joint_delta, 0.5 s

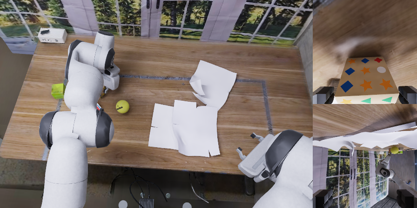R joints -18 28 -28 -147 94 78 54, 393 -364 131, 71 71 0, -71 71 0, 78. L joints -2 63 5 -59 9 94 72, 669 312 49, -46 22 -86, -47 -88 2, 76. Camera 68 -6 1128, 44 2 -90, 6 -100 0

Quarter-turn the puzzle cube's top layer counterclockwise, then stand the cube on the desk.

L499493502478496523481502
